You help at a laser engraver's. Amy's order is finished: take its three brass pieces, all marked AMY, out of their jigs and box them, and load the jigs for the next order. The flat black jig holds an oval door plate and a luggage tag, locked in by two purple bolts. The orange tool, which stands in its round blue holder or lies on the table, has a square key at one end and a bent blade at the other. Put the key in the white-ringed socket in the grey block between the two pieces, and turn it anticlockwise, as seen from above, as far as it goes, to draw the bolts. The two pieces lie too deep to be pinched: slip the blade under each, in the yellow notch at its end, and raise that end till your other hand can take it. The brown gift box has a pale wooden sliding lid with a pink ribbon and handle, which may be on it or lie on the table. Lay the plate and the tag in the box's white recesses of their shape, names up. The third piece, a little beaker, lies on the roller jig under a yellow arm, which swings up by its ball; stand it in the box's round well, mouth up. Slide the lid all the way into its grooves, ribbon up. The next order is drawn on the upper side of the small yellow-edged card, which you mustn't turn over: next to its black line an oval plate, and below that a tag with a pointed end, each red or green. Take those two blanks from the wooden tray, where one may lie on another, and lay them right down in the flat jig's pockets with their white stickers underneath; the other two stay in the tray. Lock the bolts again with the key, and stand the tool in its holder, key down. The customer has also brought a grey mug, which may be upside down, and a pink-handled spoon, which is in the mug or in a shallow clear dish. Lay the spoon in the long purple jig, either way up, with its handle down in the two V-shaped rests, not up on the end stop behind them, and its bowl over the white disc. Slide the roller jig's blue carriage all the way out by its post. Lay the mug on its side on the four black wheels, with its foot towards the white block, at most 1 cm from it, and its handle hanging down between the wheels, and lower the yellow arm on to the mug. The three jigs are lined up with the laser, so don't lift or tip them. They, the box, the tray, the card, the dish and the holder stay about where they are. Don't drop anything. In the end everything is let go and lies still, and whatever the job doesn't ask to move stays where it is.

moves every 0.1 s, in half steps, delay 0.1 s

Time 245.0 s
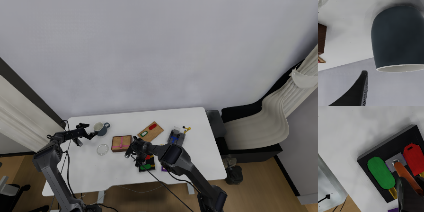C552 R464746329500600500539500592012 L368741383547564561421499561099

R496500496500562500490
R496500496500564500490
R496500498500566500490
R496500498500566500490
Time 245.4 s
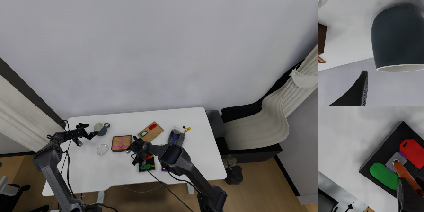C552 R464746329500600500568501573012 L368741383547564561421499561099

R496500498500568500490
R496500498500568500490
R496500498500568500490
R494500497500566500490
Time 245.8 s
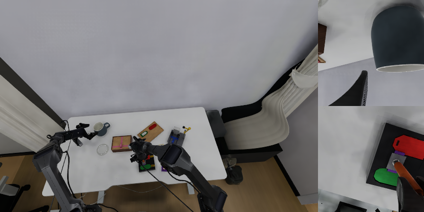C552 R464746329500600500591501542012 L368741383547564561421499561099

R494500499500566500490
R496500500500566500490
R496500500500568498490
R494500499500566498490
